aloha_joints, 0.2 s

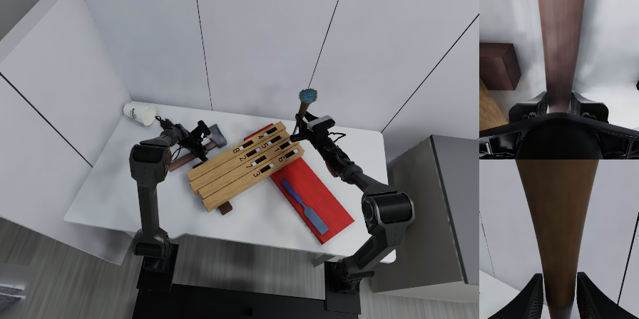R joints 14 99 -53 -23 -41 14, 475 -128 262, 87 49 -8, 50 -87 1, 26. L joints -1 124 -73 -37 32 80, 436 235 19, 26 -32 -91, 76 64 -1, 33. Camera -152 46 1089, 46 3 -89, 10 -99 2
[-0.020, 2.163, -1.269, -0.649, 0.564, 1.388, 0.34, 0.240, 1.725, -0.920, -0.399, -0.710, 0.240, 0.26]

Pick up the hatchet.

[-0.069, 1.921, -1.230, -0.482, 0.512, 1.359, 0.00, 0.240, 1.725, -0.920, -0.399, -0.710, 0.240, 0.00]
